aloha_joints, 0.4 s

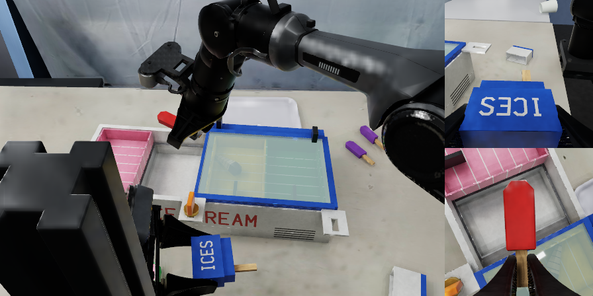R joints 42 107 -94 3 58 -24, 335 13 194, 29 27 -92, 88 -45 15, 8. L joints -45 95 -15 43 -63 -10, 136 -15 127, 14 -95 -27, -99 -13 -4, 63. Camera -157 -48 592, 75 2 -66, 3 -100 0
[-0.789, 1.660, -0.264, 0.744, -1.099, -0.180, 0.63, 0.730, 1.870, -1.640, 0.058, 1.013, -0.414, 0.08]

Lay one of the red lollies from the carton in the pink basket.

[-0.789, 1.660, -0.264, 0.744, -1.098, -0.180, 0.23, 0.806, 2.076, -1.914, -0.035, 1.021, -0.090, 0.00]
